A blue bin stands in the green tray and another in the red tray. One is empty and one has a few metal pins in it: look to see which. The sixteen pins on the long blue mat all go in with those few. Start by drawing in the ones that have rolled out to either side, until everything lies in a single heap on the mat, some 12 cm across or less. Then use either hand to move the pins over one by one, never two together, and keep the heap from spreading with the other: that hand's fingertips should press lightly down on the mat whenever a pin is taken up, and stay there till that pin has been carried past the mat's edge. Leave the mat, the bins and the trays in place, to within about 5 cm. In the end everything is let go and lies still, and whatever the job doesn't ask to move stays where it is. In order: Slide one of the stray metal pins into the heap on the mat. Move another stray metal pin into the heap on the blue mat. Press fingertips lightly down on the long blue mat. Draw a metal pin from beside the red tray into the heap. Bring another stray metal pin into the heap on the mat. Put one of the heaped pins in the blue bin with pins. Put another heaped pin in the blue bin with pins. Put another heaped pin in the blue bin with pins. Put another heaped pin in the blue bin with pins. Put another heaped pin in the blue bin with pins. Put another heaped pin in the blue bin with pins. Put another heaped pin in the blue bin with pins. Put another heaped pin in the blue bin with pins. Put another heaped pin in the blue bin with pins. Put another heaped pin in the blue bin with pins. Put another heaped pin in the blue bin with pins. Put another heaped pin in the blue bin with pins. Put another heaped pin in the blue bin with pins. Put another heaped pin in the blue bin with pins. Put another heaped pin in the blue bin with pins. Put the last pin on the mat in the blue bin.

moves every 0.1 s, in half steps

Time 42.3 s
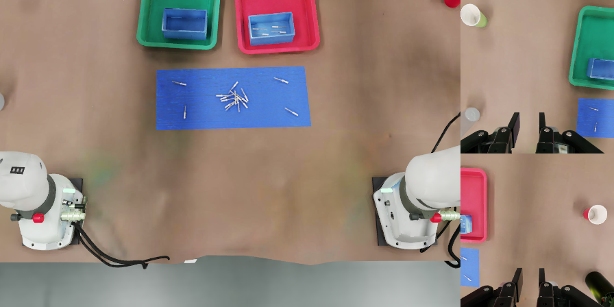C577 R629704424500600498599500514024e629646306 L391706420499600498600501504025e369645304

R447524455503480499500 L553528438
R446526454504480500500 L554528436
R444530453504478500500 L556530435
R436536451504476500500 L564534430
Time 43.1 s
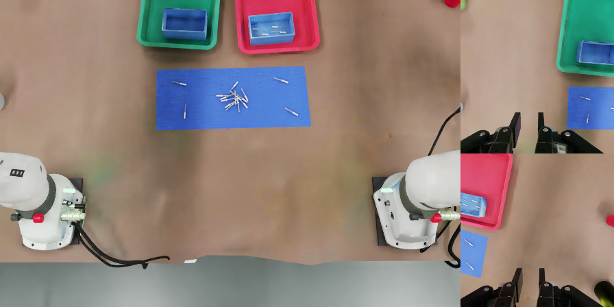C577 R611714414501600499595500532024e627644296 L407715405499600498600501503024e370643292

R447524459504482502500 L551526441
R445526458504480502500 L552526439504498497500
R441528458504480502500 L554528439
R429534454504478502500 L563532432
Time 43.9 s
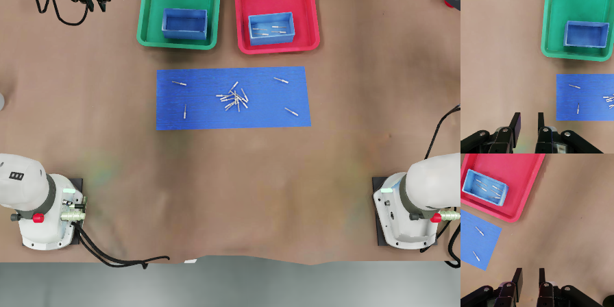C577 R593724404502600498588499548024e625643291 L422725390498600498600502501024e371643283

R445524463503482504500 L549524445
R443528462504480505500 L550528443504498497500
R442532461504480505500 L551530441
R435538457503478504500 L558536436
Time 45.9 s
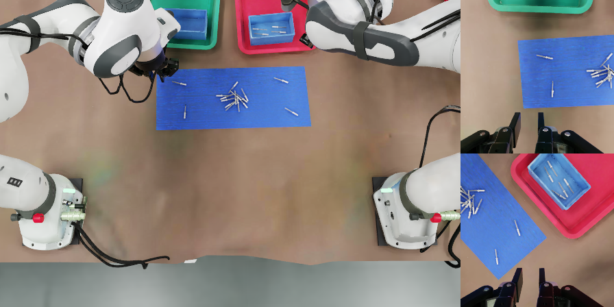C577 R556761384500600499560500580024e619644295 L452760359499600500600501497024e375644282

R474562490502480501500 L532564474
R475568491502480501500 L529570477
R476572494503478499500 L527574481503500499500
R474582493503476499500 L529584480
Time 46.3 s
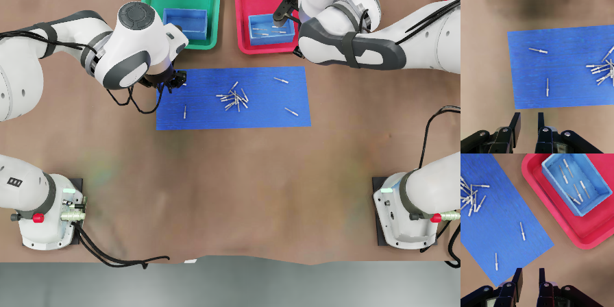C577 R553771382500600499553500585024e616646300 L456771356499600499600501496024e378644288

R480566496503480499500 L524568481
R480570496502480501500 L526572482
R479574497502478501500 L525576484503500499500
R479578497502476501500 L527580485
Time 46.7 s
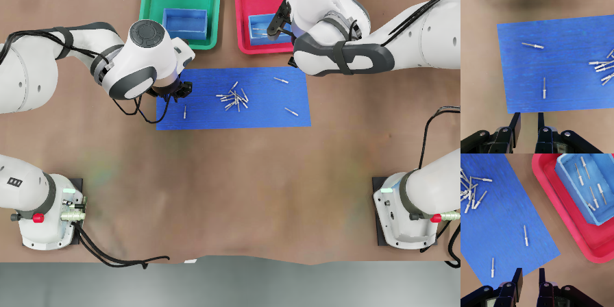C577 R550782381500600500546500589024e613648307 L458782353499600500600501495024e380645297

R481568497502480501500 L524570486
R481560497502484501500 L523562488
R485550498502486501500 L522552489
R487542499503488499500 L521544491
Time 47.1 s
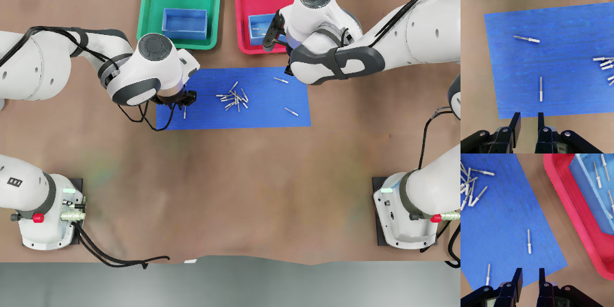C577 R548791379500600499540501592024e611651313 L460791351499600500600501494024e383647306

R488536500503490499500 L518536492
R487530502502492501500 L517530494501500498500
R489524503502494501500 L515524497
R492516507 L513514501
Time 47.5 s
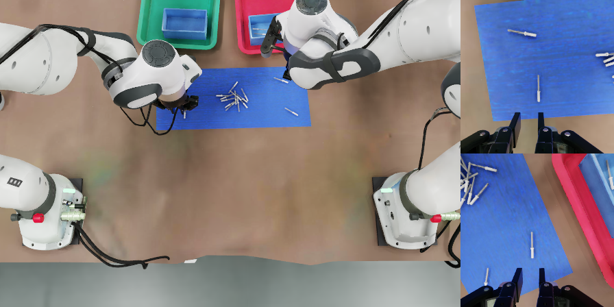C577 R547796378500600499537501593024e609652316 L461796349499600499600501494024e384649311

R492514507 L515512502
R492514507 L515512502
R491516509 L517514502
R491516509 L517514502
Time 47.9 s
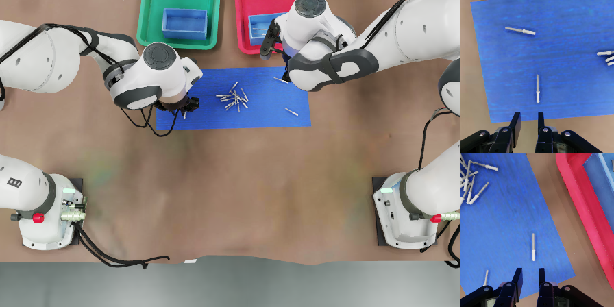C577 R546798378500600499536501593024e609653317 L461798349499600499600501493024e385650314

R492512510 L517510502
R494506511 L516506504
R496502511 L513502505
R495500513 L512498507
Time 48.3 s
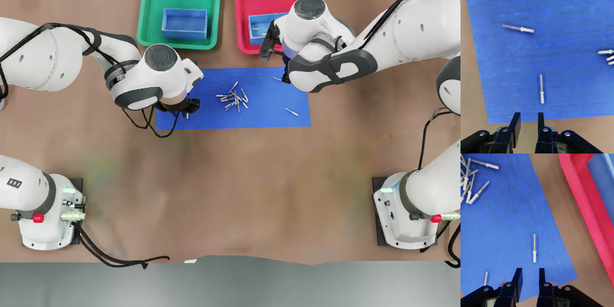C577 R546799378500600498535502593024e608654318 L461800349499600499600501494024e386650315

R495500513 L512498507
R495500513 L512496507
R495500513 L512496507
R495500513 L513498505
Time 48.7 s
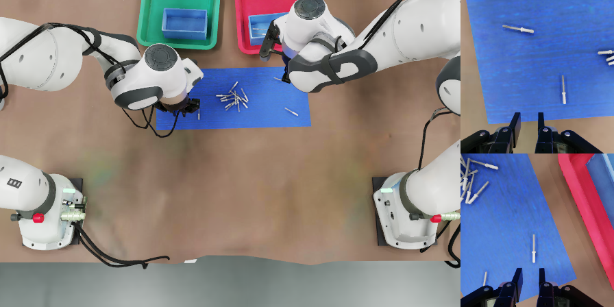C577 R546799378500600499535501594024e608654318 L462800349499600499600501494024e386650315

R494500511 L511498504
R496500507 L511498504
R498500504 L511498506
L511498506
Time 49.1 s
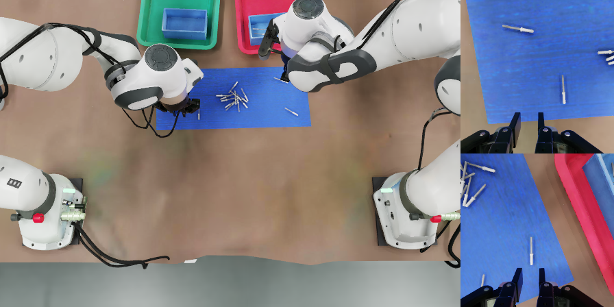C577 R545799379500600500536500593024e608654319 L462800349499600499600501494024e386650315

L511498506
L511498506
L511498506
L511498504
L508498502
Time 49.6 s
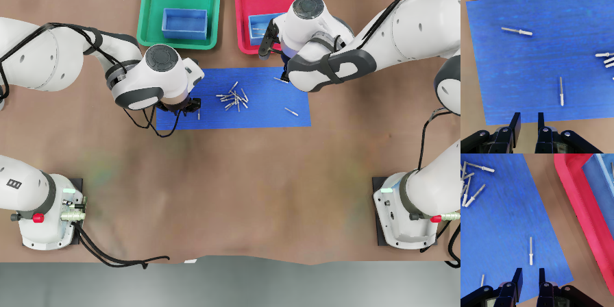C577 R545799379500600500536500593024e608654319 L463799349499600500600501494024e386651315

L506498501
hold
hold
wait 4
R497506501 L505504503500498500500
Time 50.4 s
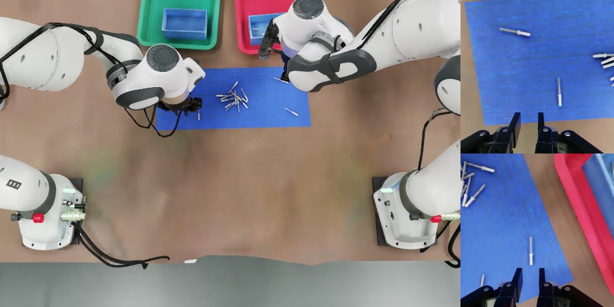C577 R545799379500600500536500593024e608654319 L463799349500600500600500495024e386651315

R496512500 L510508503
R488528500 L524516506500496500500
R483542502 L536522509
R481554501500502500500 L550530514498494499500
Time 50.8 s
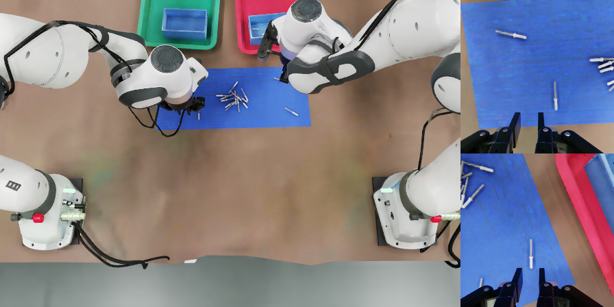C577 R544802379500600501536499593024e607655321 L466801351499600501600501496024e388652318

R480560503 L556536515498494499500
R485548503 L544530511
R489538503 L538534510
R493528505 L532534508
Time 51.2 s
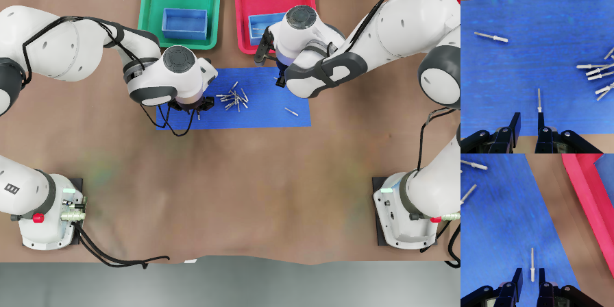C577 R543809379500600500536500593024e604659325 L472805352500600501600500498024e392657324

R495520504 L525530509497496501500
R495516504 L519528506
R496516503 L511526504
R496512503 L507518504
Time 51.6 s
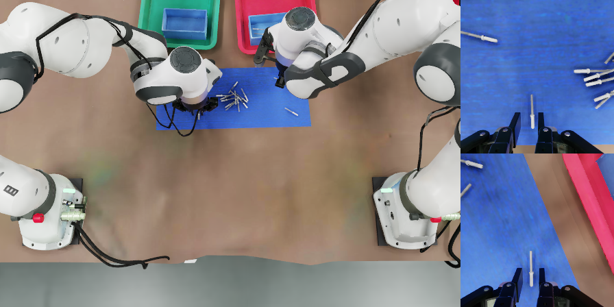C577 R543811379500600500536500593024e603660327 L474810353499600500600501500024e395660328

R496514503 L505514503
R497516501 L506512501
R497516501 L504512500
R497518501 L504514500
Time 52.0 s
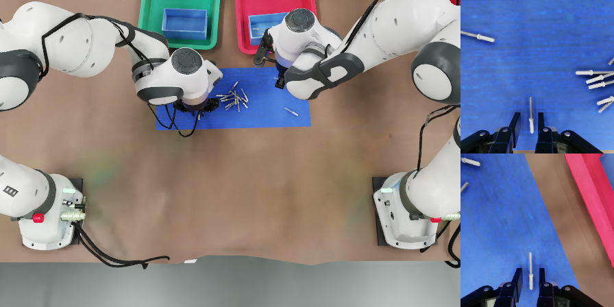C577 R543813379500600500536500593024e602661328 L474812353499600500600501500024e396661329

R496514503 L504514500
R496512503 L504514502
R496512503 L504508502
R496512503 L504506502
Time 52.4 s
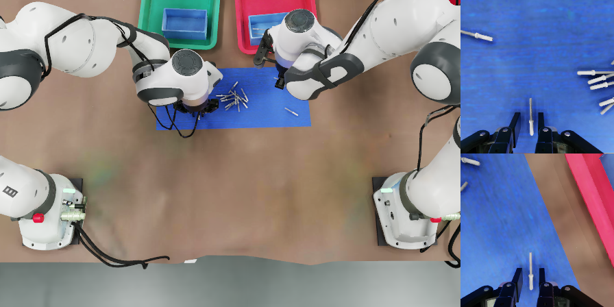C577 R543813379500600501536499593024e602661328 L474813353499600500600501500024e397662330

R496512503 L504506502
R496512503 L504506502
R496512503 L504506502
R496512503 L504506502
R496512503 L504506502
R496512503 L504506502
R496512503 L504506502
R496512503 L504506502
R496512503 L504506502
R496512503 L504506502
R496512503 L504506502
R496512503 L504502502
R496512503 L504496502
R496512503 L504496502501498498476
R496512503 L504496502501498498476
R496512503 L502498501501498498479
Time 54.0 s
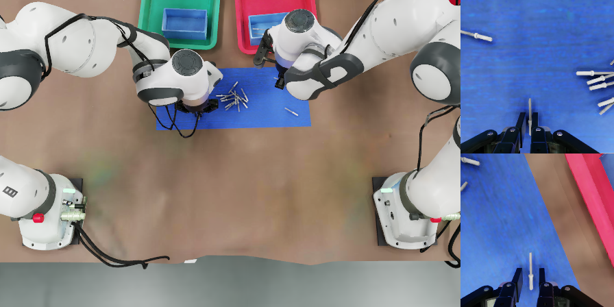C577 R543813379500600501536499593024e602661328 L475813353499600500600501500007e397662330

R496512503 L502498501500500500489
R496512503 L502498501500500500495
R496512503 L502498501500500500495
R496512503 L502498501500500500495
R496512503
R496512503
R496512503
R496512503
R496512503 L496486498
R496512503 L491474495
R496512503 L494474494500516500495
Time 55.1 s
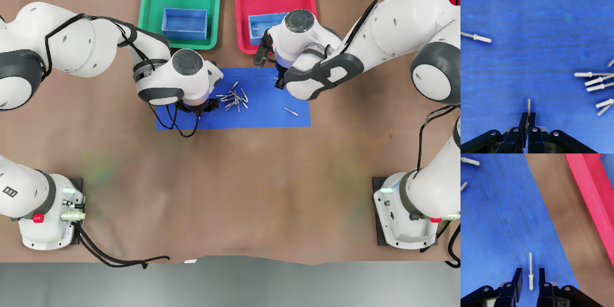C577 R543813379500600501536499593024e602661328 L475813353500600500600500500004e397662330

R496512503 L498476492500532500495
R496512503 L505478491500548500495
R496512503 L508482490499556502495
R496512503 L516484493499560502495
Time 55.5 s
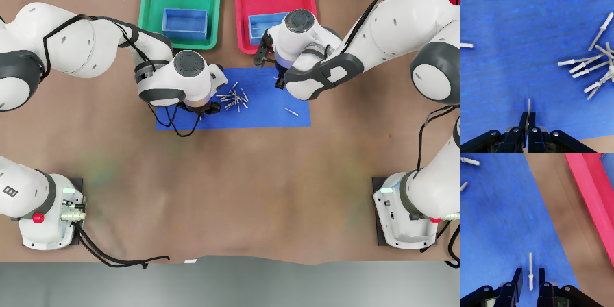C577 R543813379500600501536499593024e602661328 L477811352500600501598500481004e397662329

R496512503 L524486493499562502495
R496512503 L534490492499562502495
R496512503 L540496490496562503495
R496512503 L543500489496562503495
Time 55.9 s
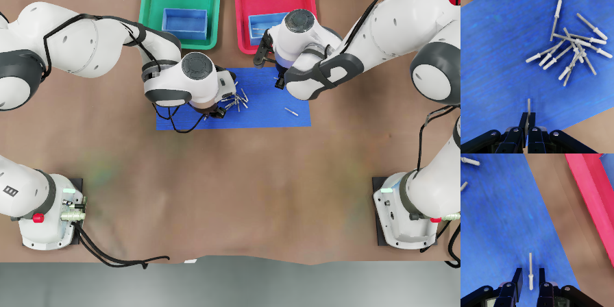C577 R543813379500600501536499593024e602661328 L482809351500600502589501454004e398663330

R496512503 L543502489496562503495
R496512503 L544502490496564503495
R496512503 L544500490496564503495
R496512503 L545500488497562501495
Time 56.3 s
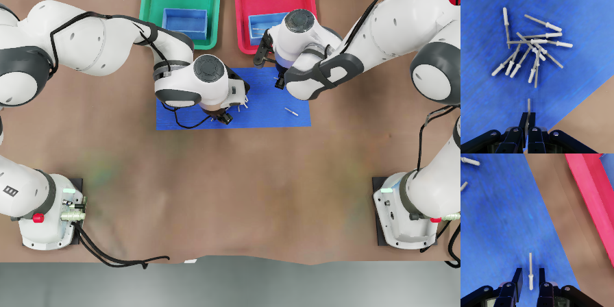C577 R543813379500600501536499593024e602661328 L489810349500600502571501430004e400666333

R496512503 L545498488497562501495
R496512503 L546498491496562503495
R496512503 L546498491496562503495
R496512503 L546498503496564503495
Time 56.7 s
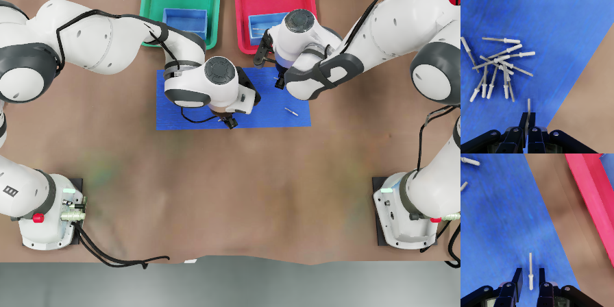C577 R543813379500600501536499593024e602661328 L495810348501600502548501413004e402670336

R496512503 L542500512496560503495
R496512503 L529500514496546503495
R496512503 L523500517497542501495
R496512503 L518500517497540501495
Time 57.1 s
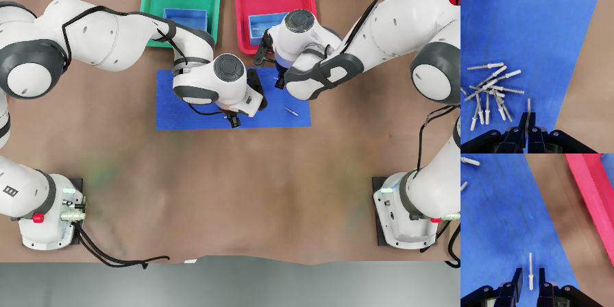C577 R543813379500600501536499593024e602661328 L500810350501600502528502404004e404673338

R496512503 L514498517497538501495
R496512503 L511496513496532503495
R496512503 L509500512496526503495
R496512503 L508504511496520503495
